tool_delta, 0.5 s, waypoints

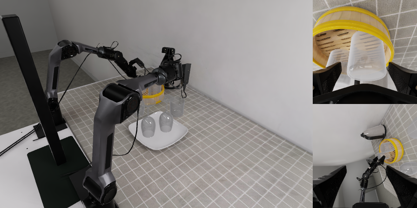R 41 360 886, -11 28 95, -10 95 -29, 99. L -105 575 1153, 53 81 25, -43 0 90, 97. Camera 684, 0 54 84, 100 -1 0

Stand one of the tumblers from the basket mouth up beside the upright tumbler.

R500500500500500500501 L503499506500501501479
